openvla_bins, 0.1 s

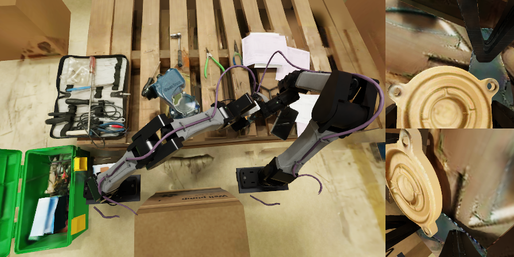R 277 -50 753, -62 45 64, 66 -14 74, 0. L 211 -58 746, 48 -5 87, 45 87 -20, 69. Camera 722, 4 -24 -97

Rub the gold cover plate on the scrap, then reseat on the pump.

128 128 127 128 128 128 0 128 126 118 128 129 128 157
